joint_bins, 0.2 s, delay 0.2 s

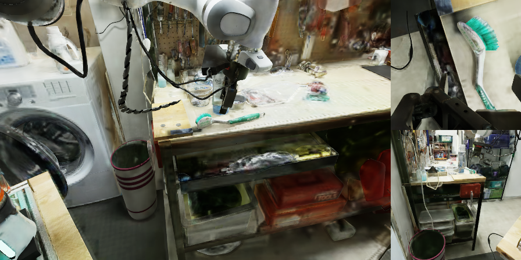R joints -6 35 -16 -77 22 100 21, 661 -150 95, -5 27 -96, 73 66 14, 78. Camera 167 -582 428, 54 63 -55, 74 -67 -4

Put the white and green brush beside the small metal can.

128 128 129 128 128 128 128 254
